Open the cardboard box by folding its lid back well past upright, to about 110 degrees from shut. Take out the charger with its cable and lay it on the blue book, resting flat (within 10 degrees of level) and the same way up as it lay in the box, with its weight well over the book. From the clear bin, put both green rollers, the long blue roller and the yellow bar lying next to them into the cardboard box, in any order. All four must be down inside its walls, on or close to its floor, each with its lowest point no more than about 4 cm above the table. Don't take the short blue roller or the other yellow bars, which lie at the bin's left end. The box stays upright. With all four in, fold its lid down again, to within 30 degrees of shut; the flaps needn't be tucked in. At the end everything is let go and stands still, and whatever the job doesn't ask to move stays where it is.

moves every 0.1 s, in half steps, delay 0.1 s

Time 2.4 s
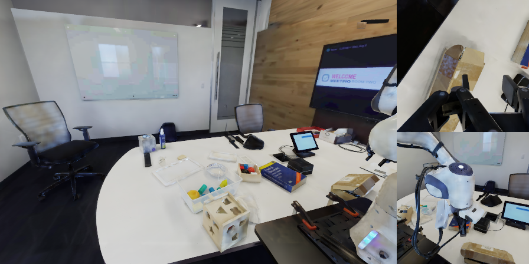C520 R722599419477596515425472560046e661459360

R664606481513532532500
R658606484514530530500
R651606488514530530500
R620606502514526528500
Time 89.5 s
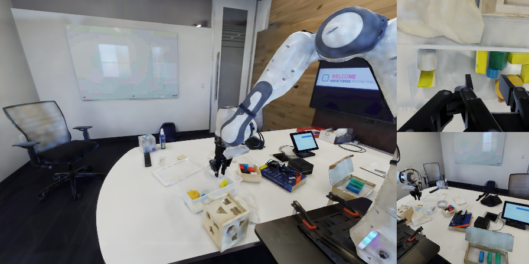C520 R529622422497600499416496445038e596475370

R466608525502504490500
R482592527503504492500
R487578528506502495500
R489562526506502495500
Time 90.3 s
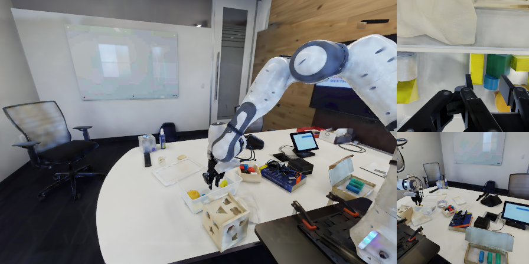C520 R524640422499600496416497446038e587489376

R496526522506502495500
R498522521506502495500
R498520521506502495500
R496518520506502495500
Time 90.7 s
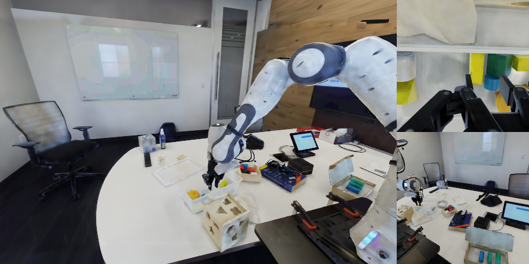C520 R524642423498600497416497446038e586491376

R498518518506502495500
R498518518506502495500
R498520518506502495500
R498520518506502495500
R498520518506502495500
R498518518506502495500
R498518518506502495500
R498518515504502496500
R498516513504502496500
R498514513
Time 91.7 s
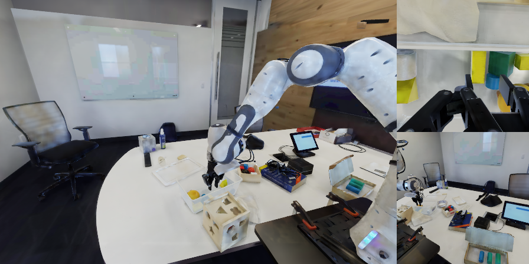C520 R524642424499600497416497446038e586491377

R498512513
R498512513
R497510511
R497512511
R497510508
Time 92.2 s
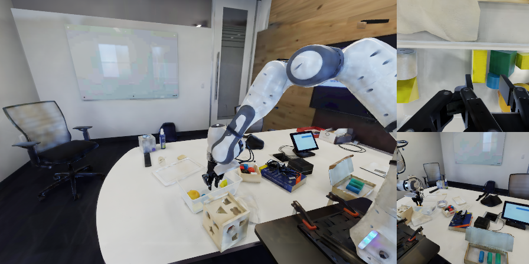C520 R524643424499600498415498447038e586492377

R498510507
R500508508
R500506508
R500506508
R500506506
R500506506
R500508506
R500506506
R500506506
R500506506
R500506506
R500506506
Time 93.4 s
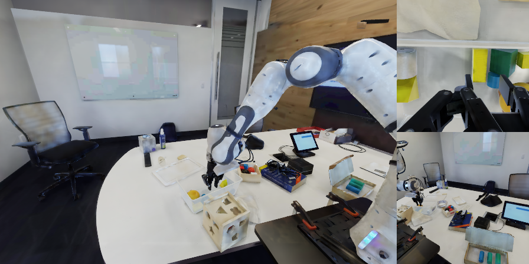C520 R524643424499600498415499447038e585492377

R498506504
R500506503
R499504501
hold
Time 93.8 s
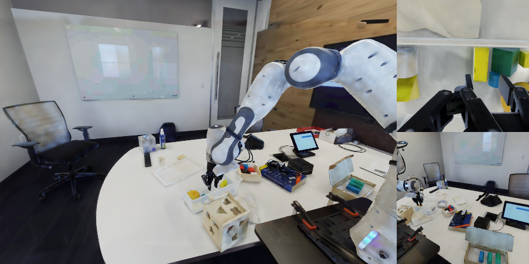C520 R523644425500600499415500447038e585493377

hold
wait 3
R501526499
R501550499
R501566499
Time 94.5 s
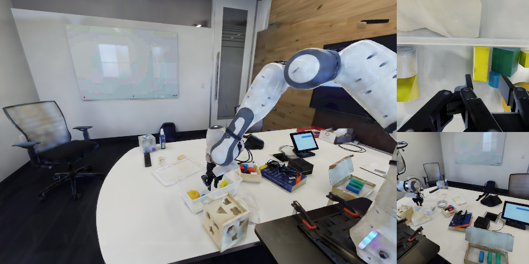C520 R523645425500600499415500447038e584494377

R499556501501498501500
R493552504
R491542505
R491536505
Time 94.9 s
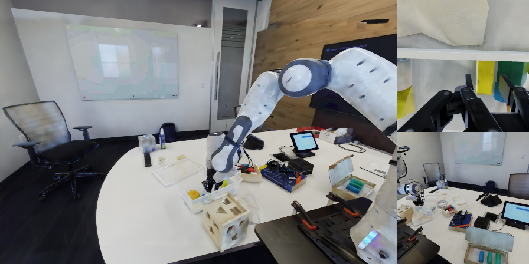C520 R524653424501600499415500447038e582500378

R493532507
R494528505
R494526505
R496524504
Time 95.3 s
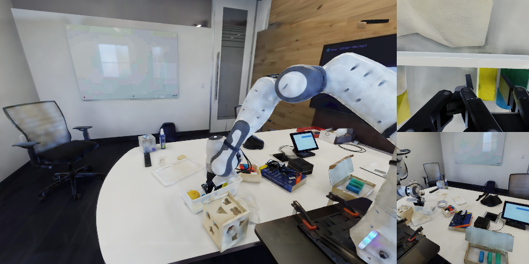C520 R524658424501600499416500446038e581504379

R494522503
R494522503
R494516503
R496510504
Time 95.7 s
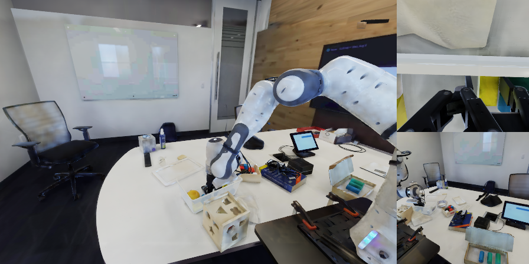C520 R524661424501600499416500446038e580506380

R496504504
R496502504
R496500504
R497500503
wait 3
R499502501501500501462
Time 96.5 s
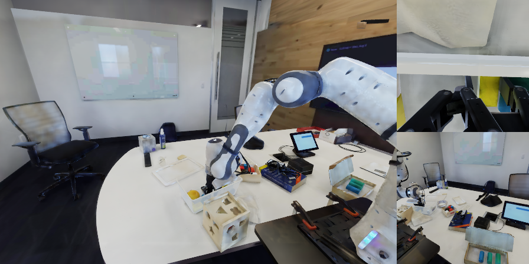C520 R524662425501600499416500446038e580507380

R499502501501500501462
R500502500501500501464
R500502500500500500474
R499502499500500500477
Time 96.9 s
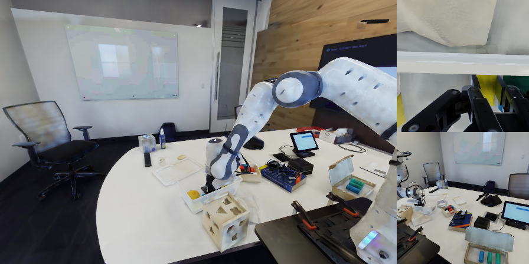C520 R523662425500600500416500446023e580507380

R499502499500500500477
R499502499500500500477
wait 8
R504476496
R507452493
R506410495
R507370493
R515324492
R523294487
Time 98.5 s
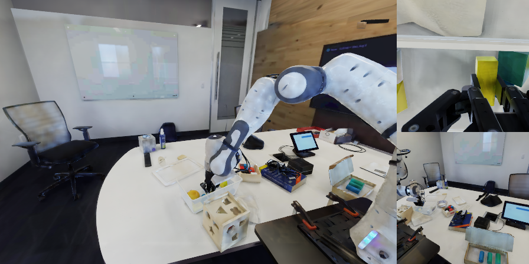C520 R521654427499600501416500446023e581501378

R569296484
R614312480
R670364479
R708408479
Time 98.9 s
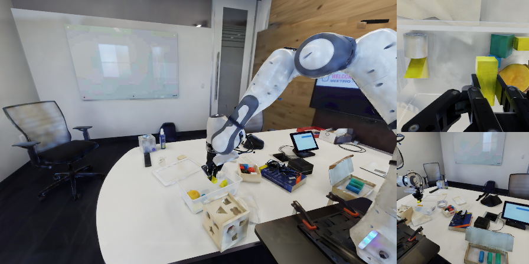C520 R525629429499600502415501447023e590483373

R725442480496498498490
R723456481
R716458479
R708454479
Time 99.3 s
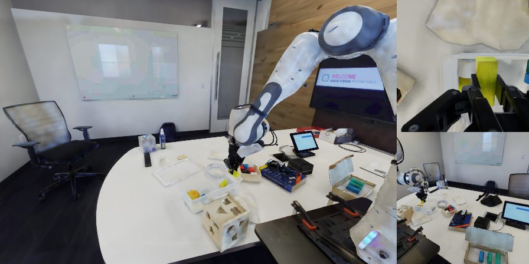C520 R555622431501600501414502448023e604471371

R703450480500498506490
R699448481
R698448483
R696450484
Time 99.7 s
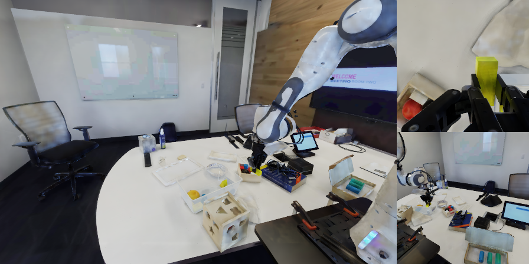C520 R585619432501600500414501449023e617464370

R693452484
R691454484
R688454486
R686456488504498504490
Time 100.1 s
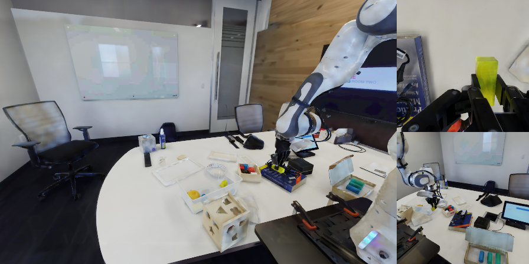C520 R614616433501600500414501449023e630459366

R683456488
R682458489
R680458488
R679460489
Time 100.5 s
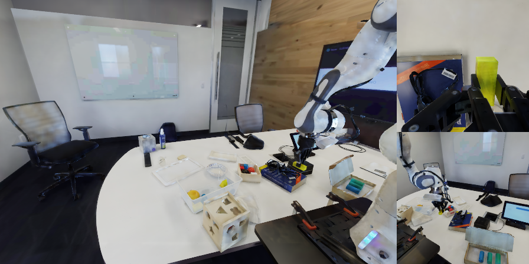C520 R644612434501600501414501450023e639457363

R677460490500498506490
R676460497500498506490
R674460501500498506490
R674464504500498506490
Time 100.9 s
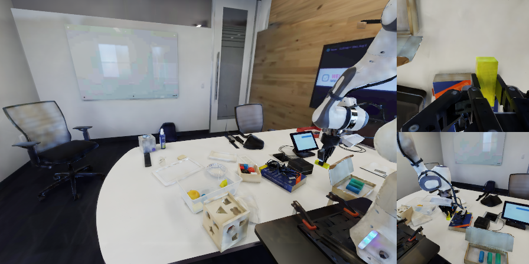C520 R673608434501600502413502450023e646456361

R674486507500498506490
R675510509500496506490
R665552509500496506490
R657588512500496506490
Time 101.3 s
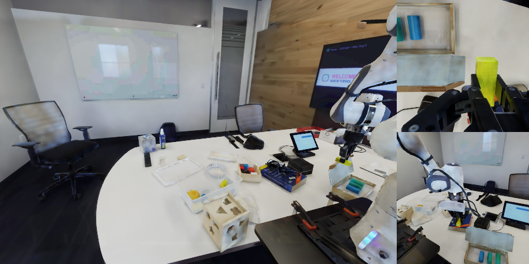C520 R700605434501600503413502451023e654459364

R634622514498496507490
R617642518500496506490
R581654524503498506490
R551656527504498504490
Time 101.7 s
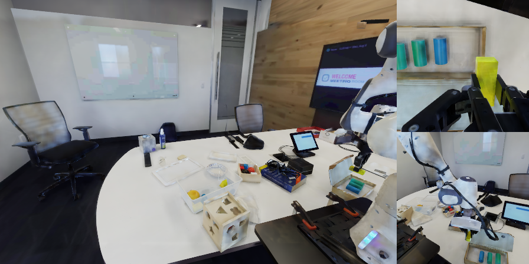C520 R721620434500600501413500451023e665470376

R524644527504498504490
R509630524506498503490
R503604524506498503490
R500584521507498505490
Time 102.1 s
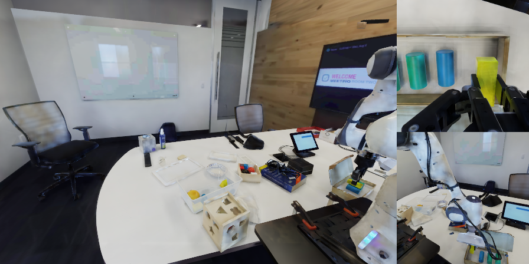C520 R725642435500600499413499451023e674486387

R503562519507498505490
R503550516508498503490
R504536513508500503490
R501530513508500503490
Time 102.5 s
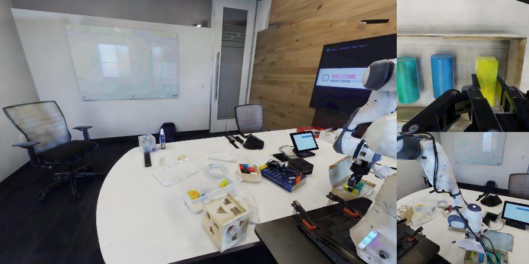C520 R725653436499600500413499450023e678495391

R499522511506500503490
R499518511506500503490
R499508511506500503490
R498502510506500503490
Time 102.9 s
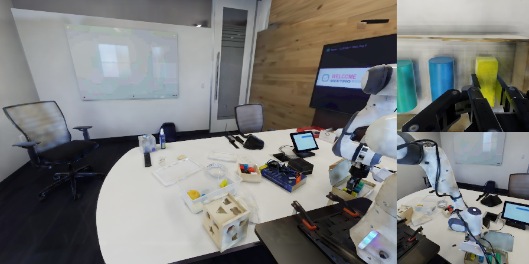C520 R726658436499600500413499450023e679498392

R498498510506500503490
R497494508507500505490
R497494506507500505490
R497494506506500503490
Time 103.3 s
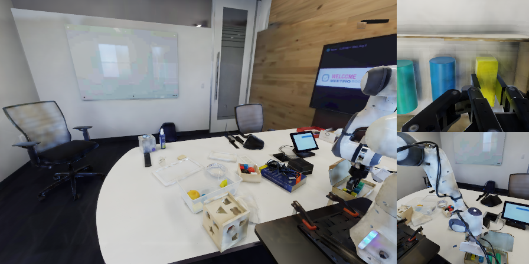C520 R726658437499600500413499450023e679499392

R497494506506500503490
R497494506506500503490
R497494506506500503490
R497494506506500503490
R497494506506500503490
R497494506506500503490
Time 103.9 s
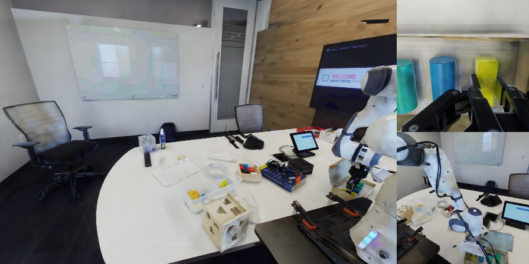C520 R726658437499600500413499450023e680499392

R497494503
R497494503
R496494501
R496494501
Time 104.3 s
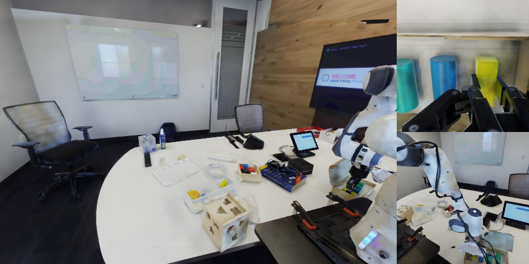C520 R726658437498600502413499451023e680499391

R496494501
R497494500
R497494500
R499494499
R499494499
R499494499500498500514
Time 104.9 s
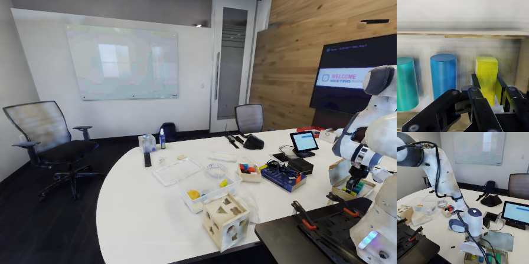C520 R726658437498600502413500450023e681499391

R499496499500498500511
R499496499500500500511
R499496499
R499496499
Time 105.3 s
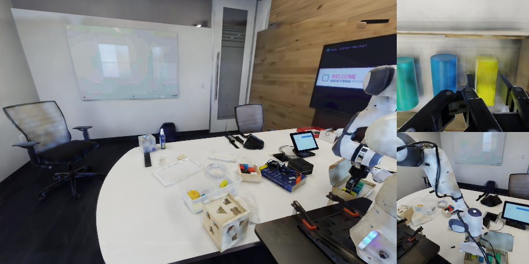C520 R726658437498600502413500450035e680499391

R497496497
R499496499
R497496497
R497496497
R497496497
R497496497
R497496497
R497496497
R495470494
R493446490
R499406493
R504374496
R510342499494500500500
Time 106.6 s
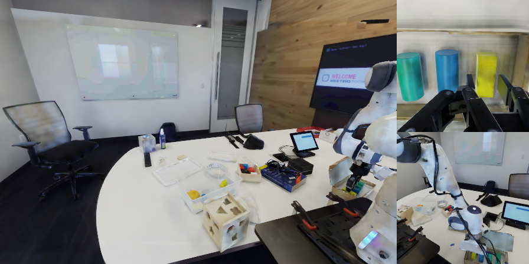C520 R726652438499600504413501450035e679494389

R513322499492500500500
R508314512489500499500
R502316523489500499500
R484358560489500499500
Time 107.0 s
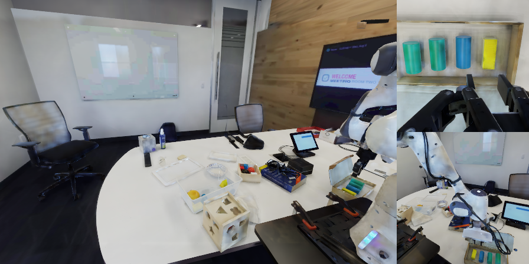C520 R730628442499600504413501450035e673481383

R473402595490500498500
R464452627490500498500
R463488647489500497500
R472532644489502497500
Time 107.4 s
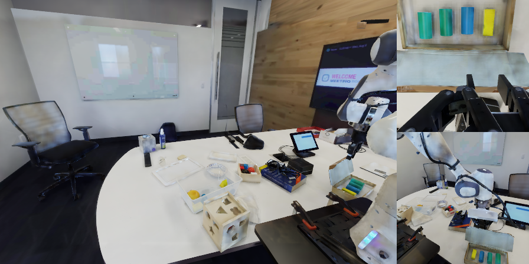C520 R724610457498600504414500450035e666475381

R483564639489502494500
R505608595489502494500
R524638556489502494500
R544624504490502495500
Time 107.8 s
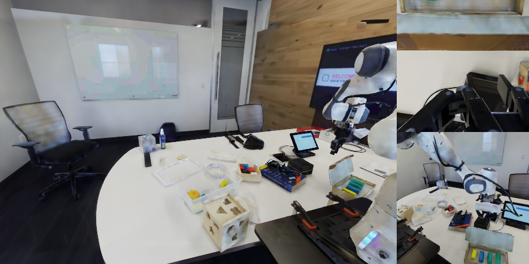C520 R718616475498600503414500450035e665484390

R558598472493502495500
R566552448
R567518434
R563500421
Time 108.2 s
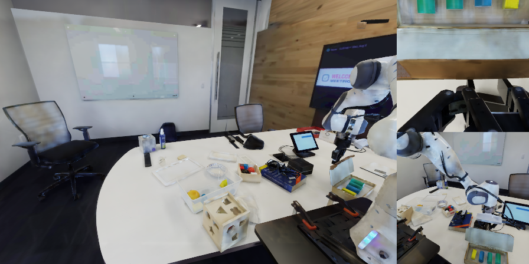C520 R725630470499600500413499451035e669493394

R555498409
R547508403
R542520400
R534536410
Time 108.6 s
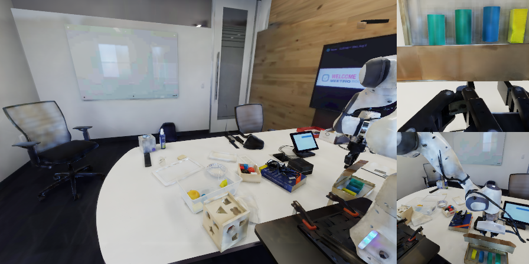C520 R736631458500600500413500451035e674491390

R531550418
R523556436
R518562451
R514564468
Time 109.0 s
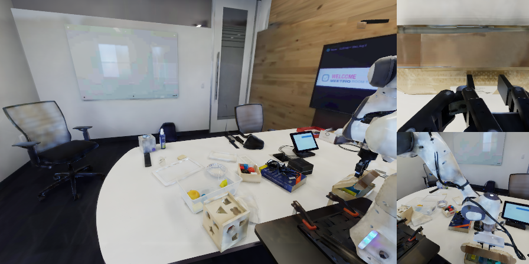C520 R741637446499600500413499451035e679491388

R511566476
R508552488
R506534497
R509492498
